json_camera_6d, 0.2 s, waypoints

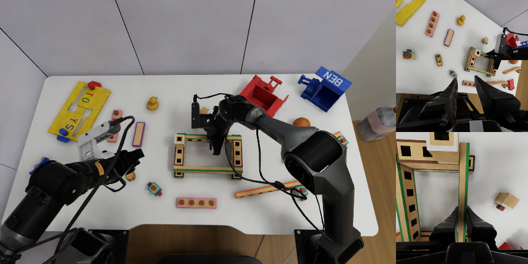R 42 20 871, -23 38 89, 3 -92 40, 15. L -178 80 640, 26 -2 97, 86 -46 -24, 38. Camera 854, -4 -40 -92
{"right": {"position": [0.042, 0.020, 0.871], "rotation": [-0.972, -0.124, -0.199, 0.035, -0.915, 0.401], "gripper": 0.015}, "left": {"position": [-0.178, 0.080, 0.640], "rotation": [-0.445, -0.890, 0.104, 0.857, -0.456, -0.240], "gripper": 0.038}}

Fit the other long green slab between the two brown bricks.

{"right": {"position": [0.049, 0.029, 0.874], "rotation": [-0.978, -0.100, -0.183, 0.013, -0.904, 0.427], "gripper": 0.000}, "left": {"position": [-0.178, 0.080, 0.640], "rotation": [-0.444, -0.891, 0.096, 0.859, -0.454, -0.237], "gripper": 0.038}}
